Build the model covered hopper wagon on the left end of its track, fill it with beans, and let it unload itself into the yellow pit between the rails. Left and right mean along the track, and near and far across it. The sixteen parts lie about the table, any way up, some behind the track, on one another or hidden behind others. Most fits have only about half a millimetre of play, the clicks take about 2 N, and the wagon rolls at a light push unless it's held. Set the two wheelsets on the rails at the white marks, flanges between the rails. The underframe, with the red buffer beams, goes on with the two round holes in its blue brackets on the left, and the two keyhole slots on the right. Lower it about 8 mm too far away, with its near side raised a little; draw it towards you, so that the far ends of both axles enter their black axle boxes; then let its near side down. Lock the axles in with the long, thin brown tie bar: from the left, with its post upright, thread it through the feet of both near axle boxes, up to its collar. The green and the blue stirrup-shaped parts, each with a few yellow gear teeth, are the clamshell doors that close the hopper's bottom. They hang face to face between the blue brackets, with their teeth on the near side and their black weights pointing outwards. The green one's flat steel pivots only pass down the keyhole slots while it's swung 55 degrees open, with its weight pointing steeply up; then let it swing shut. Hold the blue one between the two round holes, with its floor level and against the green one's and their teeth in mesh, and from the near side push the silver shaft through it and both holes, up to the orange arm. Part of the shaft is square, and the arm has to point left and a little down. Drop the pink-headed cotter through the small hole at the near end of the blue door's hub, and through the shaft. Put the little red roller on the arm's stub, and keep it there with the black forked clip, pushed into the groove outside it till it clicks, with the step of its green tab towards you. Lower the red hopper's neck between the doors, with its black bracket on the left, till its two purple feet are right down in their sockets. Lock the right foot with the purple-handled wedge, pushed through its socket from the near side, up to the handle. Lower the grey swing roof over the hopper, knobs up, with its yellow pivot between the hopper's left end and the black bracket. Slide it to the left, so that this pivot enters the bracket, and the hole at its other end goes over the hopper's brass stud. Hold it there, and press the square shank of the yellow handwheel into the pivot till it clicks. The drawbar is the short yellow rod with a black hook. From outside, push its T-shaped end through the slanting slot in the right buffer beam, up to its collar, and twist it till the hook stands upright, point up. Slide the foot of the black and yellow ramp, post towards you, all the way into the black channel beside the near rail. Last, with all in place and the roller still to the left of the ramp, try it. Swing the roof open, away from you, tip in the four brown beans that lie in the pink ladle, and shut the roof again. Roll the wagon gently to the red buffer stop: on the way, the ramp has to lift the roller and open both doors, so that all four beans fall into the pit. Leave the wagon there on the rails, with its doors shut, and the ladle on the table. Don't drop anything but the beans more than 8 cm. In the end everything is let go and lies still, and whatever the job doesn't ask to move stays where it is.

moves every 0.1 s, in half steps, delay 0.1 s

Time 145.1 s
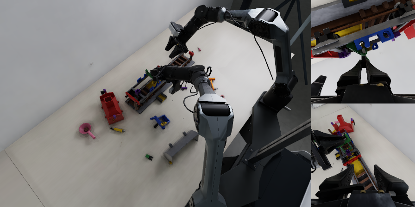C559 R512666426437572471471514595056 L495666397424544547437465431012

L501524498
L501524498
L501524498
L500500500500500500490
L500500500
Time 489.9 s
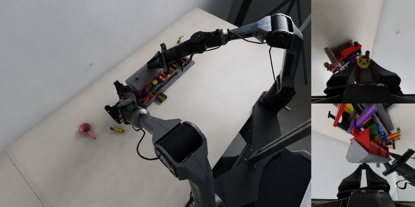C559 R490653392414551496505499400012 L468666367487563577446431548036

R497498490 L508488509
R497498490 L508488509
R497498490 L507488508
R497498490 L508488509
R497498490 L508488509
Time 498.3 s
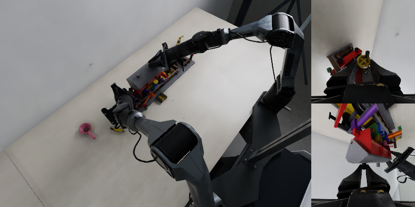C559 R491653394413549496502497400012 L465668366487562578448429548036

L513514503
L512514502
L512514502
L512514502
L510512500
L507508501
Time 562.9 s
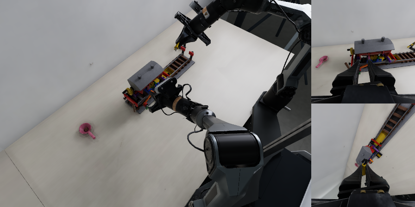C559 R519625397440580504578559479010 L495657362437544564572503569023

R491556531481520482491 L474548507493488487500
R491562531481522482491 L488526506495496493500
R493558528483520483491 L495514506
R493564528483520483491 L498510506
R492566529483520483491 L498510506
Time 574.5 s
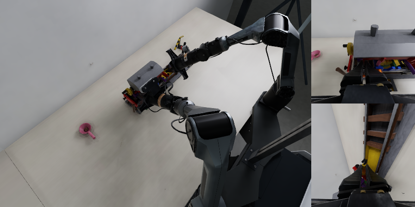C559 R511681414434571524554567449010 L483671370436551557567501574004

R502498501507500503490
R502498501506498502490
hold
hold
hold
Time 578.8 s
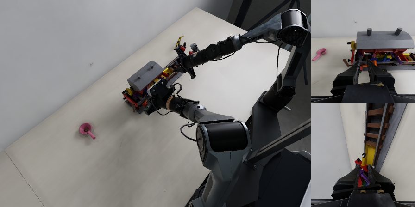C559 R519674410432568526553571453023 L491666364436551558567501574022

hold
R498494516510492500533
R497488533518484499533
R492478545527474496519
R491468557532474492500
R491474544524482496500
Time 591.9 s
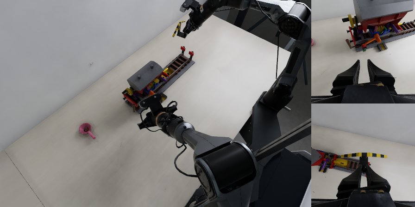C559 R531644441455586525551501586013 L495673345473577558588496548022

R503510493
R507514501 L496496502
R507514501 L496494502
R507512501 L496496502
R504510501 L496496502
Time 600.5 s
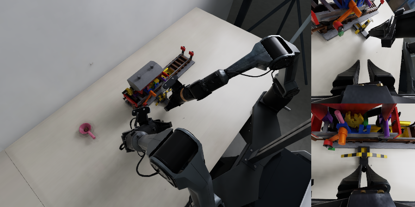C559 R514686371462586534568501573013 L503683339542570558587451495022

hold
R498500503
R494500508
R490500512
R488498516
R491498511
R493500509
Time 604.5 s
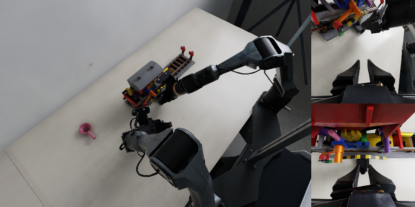C559 R507686378462586534568502573025 L503683339542570558587451495022

R502502491
R507494488
R510486485
R515474481
R521460481
R528452481
R533450481
R527466486
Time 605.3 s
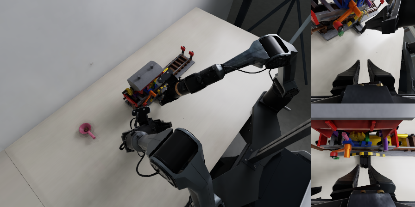C559 R509679374460586533568503573025 L503683339542570558587451495022

R519484492
R514496498
R513500500
R512500502
R509498502
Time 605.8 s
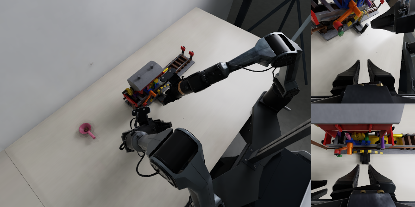C559 R511677372461586533568502573025 L503683339542570558587451495022

R504498501
hold
hold
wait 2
L482510488492502514506
L464518474485504529506
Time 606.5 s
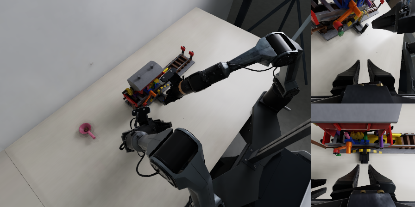C559 R511676372462586533568502573025 L503683338542570557587452495025

L445524463477504538500
L432522461475502544500
L422516463474500546500
L414510467476500550500
L406500473480500551500
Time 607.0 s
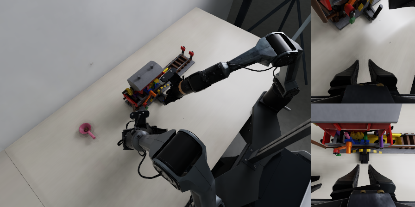C559 R511676372462586533568502573025 L493689330524588542596474499027

L401492477483498553500
L396482483486498553500
L391474489489498555500
L420474498496500540500
L421466506499500540500
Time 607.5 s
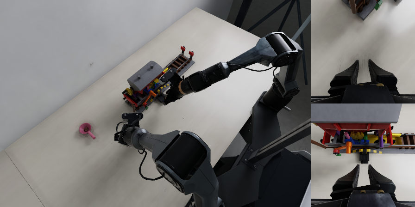C559 R511676372462586533568502573025 L476689324497595530600502501027

L414460508501502544500
L426462510502500540500
L423454516505502542500
L417444521505502545500
L431448522506504538500
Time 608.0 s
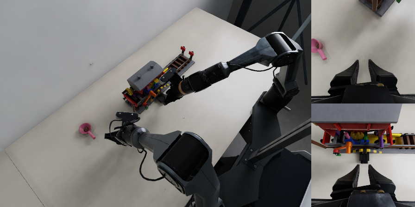C559 R511676372462586533568502573025 L466687323480594528598521499027

L428440529510506542500
L426436535511508544500
L421430542514512550500
L423426548514514550500
L434426557517520547500
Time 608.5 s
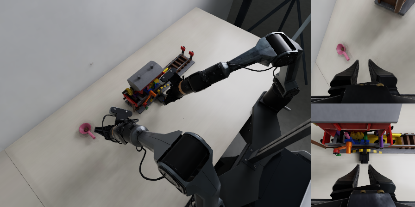C559 R511676372462586533568502573025 L453680326459586531589545496027

L443426565518522545500
L458424574520528542500
L470422579523532539500
L490422587524538534500
L503422589525542533500
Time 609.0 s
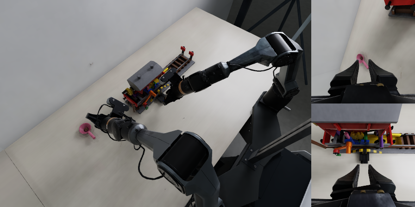C559 R511676372462586533568502573025 L443668337444568547572569487027

L523420593524546527500
L540420594522550523500
L558432587520554516500
L570442582517556511500
L553456558512540507500
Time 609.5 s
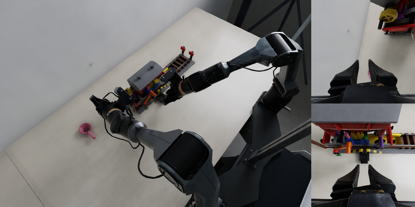C559 R511676372462586533568502573025 L448659351454554570556579475027

L556472545506536502500
L558484536503536500500
L558488533502534497500
L554492528501530496500
L545496521499524494500
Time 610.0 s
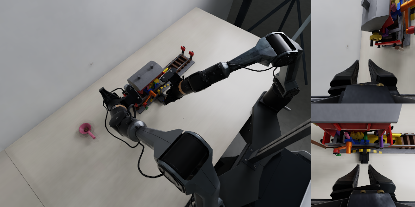C559 R511676372462586533568502573025 L456658356468554578551579466027

L539500518499522494500
L534500515501518496500
L530498514500516497500
L528498512500514497500
L528500512498514496500
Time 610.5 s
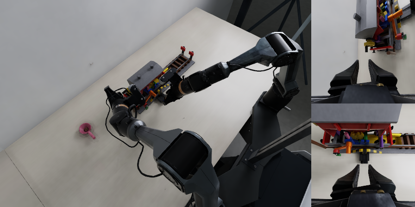C559 R511676372462586533568502573025 L461660357478557579549577459027

L530500514499516494500
L526498513501512496500
L520494513502510497500
L514490511504508498500
L514490511504506498500
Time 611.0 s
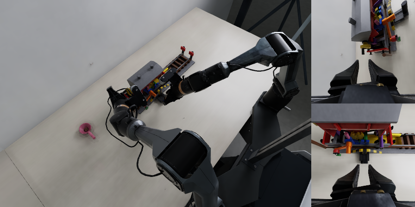C559 R511676372462586533568502573025 L464661357482558579549575456027

L512490510503506500500
L511490509503506500500
L510490510
L507492508
L505496504
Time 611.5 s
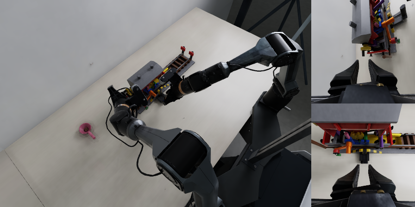C559 R511676372462586533568502573025 L465660358484557580548576455027

hold
hold
hold
L496508512
L493518525
L491522534
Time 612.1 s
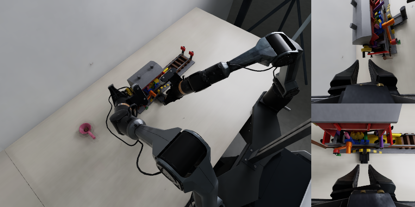C559 R511676372462586533568502573025 L465661360485557581547576455027

L491524531
L487520526
L488512516500494503500
L487508513500494503500
L488508511
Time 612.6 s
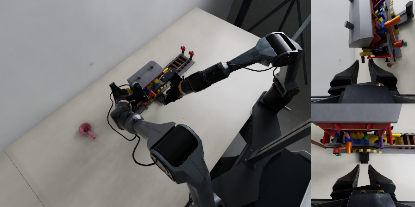C559 R511676372462586533568502573025 L465665365486558580547575454027

L489510514
L489512514
L489510514
L490508510
L491504505
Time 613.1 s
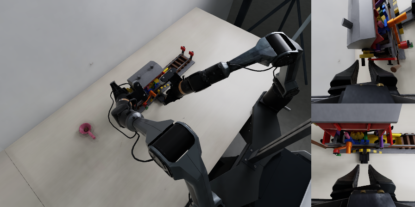C559 R511676372462586533568502573025 L465667368485558580547575455027

L490502503
L490502500
L490502500
L490502500
L493500499
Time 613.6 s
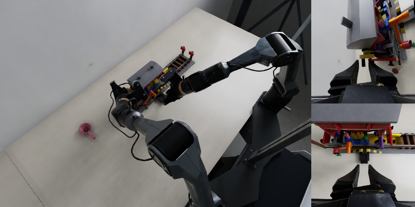C559 R511677372462586533568502573025 L464667368485558580547576455027

L496500499
hold
hold
hold
L500500500500500500473
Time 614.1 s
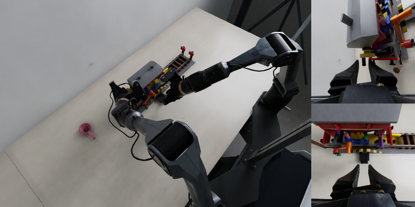C559 R511677372462586533568502573025 L463667368484558580548576455027

L500500500500500500473
L500500500500500500486
L500500500500500500492
L500500500500500500492
L500500500500500500492
L500502500
L501506498
L501508498
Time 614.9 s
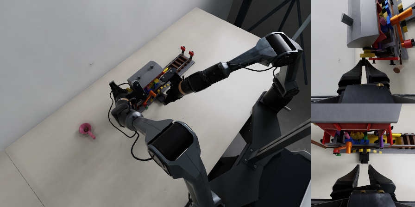C559 R511677372462586533568502573025 L463667368483557580547576455009

L504510498
L505512497
L507514495
L509516495
L511516493
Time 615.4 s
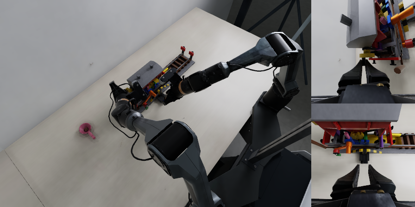C559 R511677372462586533568502573025 L463667368483556581547577456009

L512518492
L512518492
L512516492
L513512493500502497492
L512508494
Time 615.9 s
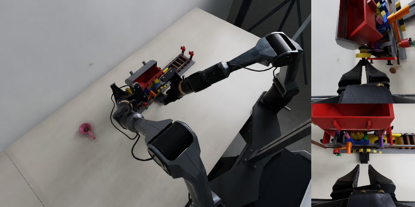C559 R511677372462586533568502573025 L464670367483558580547576455009

L508500499
L508498499
L508500499
L507500498
L506498499
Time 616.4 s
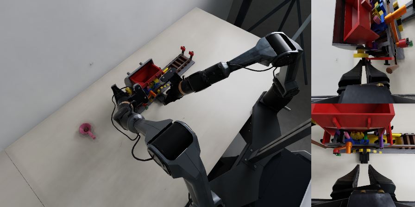C559 R511677372462586533568502573025 L465670367483557580548576456009

L506498499
L503498500
hold
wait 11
L500498500499500502520
L500500500499500502520
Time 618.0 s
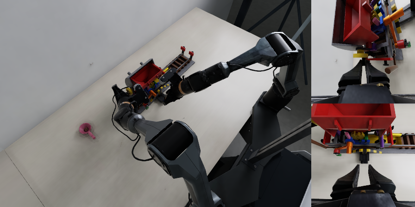C559 R511677372462586533568502573025 L466670367484557581548576456011

L498500499499500502515
hold
hold
hold
hold
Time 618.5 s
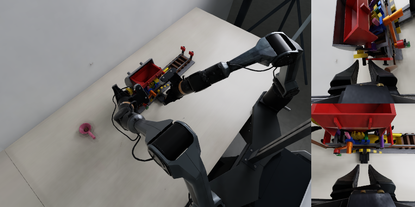C559 R511677372462586533568502573025 L466670367484557581548576455027

L496496492
L497492485
L501484473
L503478461
L503472454
L507468452
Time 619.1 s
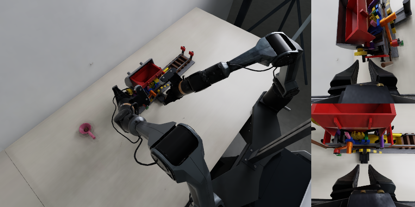C559 R511677372462586533568502573025 L467667362484558580547576455027

L505478468
L502490484
L501498496
hold
hold
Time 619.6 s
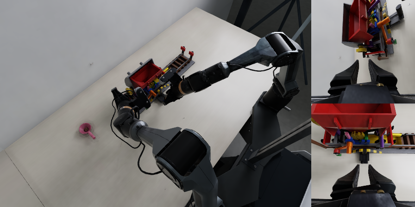C559 R511677372462586533568502573025 L467664358484557580547576455027

hold
L490496484506488489529
L478490473512478482529
L472492465517468475516
L468492464518464474500
L466496465520464475500
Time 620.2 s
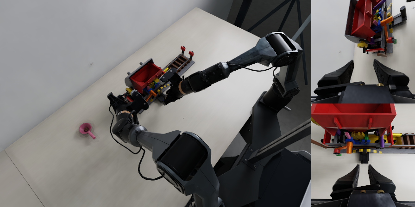C559 R511677372462586533568502573025 L464664353479555581561572467056

L466498465520464475500
L466502465519464477500
L468504464519464477500
L468506464519466477500
L466508463520466478500
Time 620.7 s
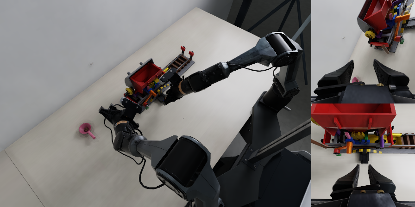C559 R511677372462586533568502573025 L458665345468550580578562493056

L465510464522464476500
L463514463520464475500
L464522461518464474500
L464528461518464474500
L467536461518464471500
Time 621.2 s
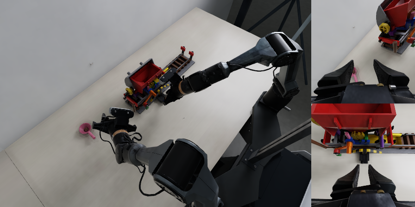C559 R511677372462586533568502573025 L452667337456546577585548520056

L467538461518464471500
L466538460518464471500
L466540460518464474500
L466544460518462474500
L467546458518462474500
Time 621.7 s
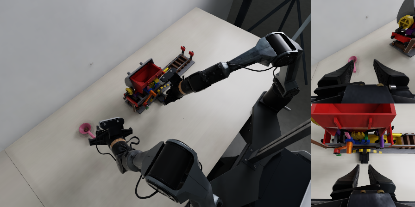C559 R511677372462586533568502573025 L446674329446546570584529546056

L468546459518464474500
L470542463516468477500
L477536471513474480500
L482534478510480485500
L487530482507484488500
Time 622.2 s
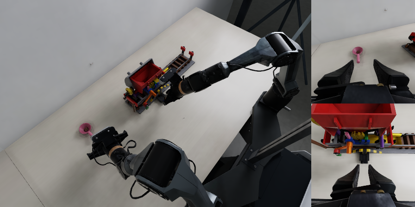C559 R511677372462586533568502573025 L442680323439548564576513563056

L488528483506486489500
L488526486505488491500
L490524487505490491500
L490524487505490491500
L489522488505490494500
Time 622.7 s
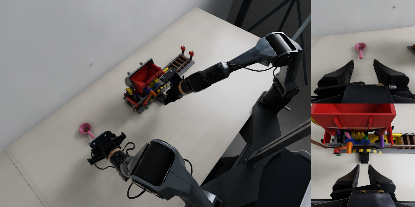C559 R511677372462586533568502573025 L440684320438550560572505570056

L489518491504490495500
L492512494502494497500
L493508497
L494508498
L496508499
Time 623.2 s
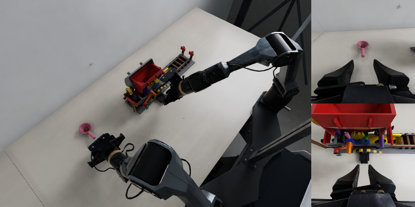C559 R511677372462586533568502573025 L439685319437550559569502572056

L497508500
L496504502
L496500502
L496498502
hold
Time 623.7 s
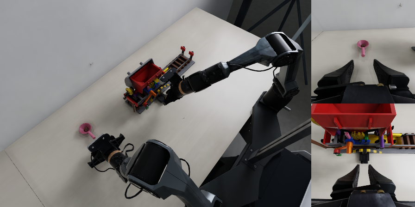C559 R511677372462586533568502573025 L439686319437551559569502573056

hold
hold
hold
L492504514500500497475
L482506526499502494475
L472510532498502493486
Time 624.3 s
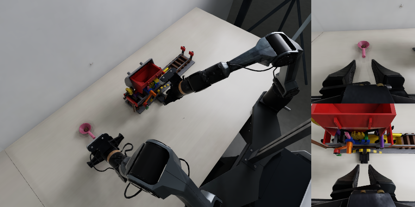C559 R511677372462586533568502573025 L436686320436550559568502573032

L477512532497502490500
L488514524496504492500
L492518519496504492500
L495518516497502495500
L495518516
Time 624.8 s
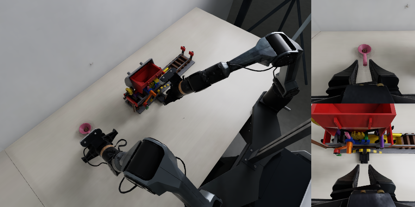C559 R511677372462586533568502573025 L431687325438552558568499573031

L500514513
L497512510
L495514509
L494514511
L496514512
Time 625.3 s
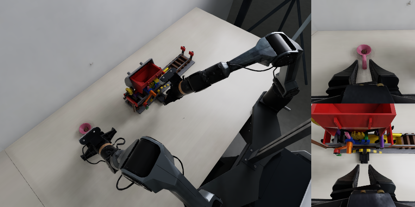C559 R511677372462586533568502573025 L430689327438552559569499573031

L498512509
L501508506
L503506502
L504506501
L504506501
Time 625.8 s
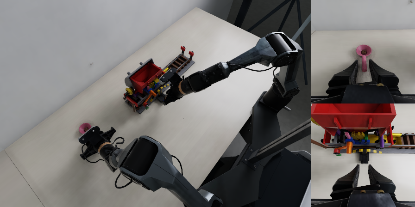C559 R511677372462586533568502573025 L429690328438553559569500573031

L504504501
hold
hold
hold
hold
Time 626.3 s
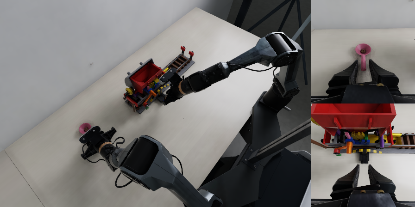C559 R511677372462586533568502573025 L429691328439554558569499573031

L500500500500500500469
L500500500500500500469
L500500500500500500484
L500500500500500500489
L500498500500500500489
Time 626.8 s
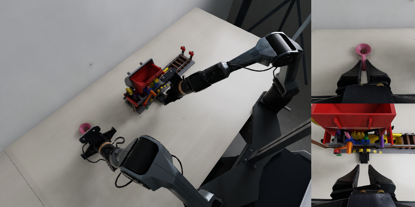C559 R511677372462586533568502573025 L429691328439554558569499573012

L500500500500500500489
L500490500
L500482500
L503466500
L502450501
L503434502
L505428504500504503490
L506426502500506503490
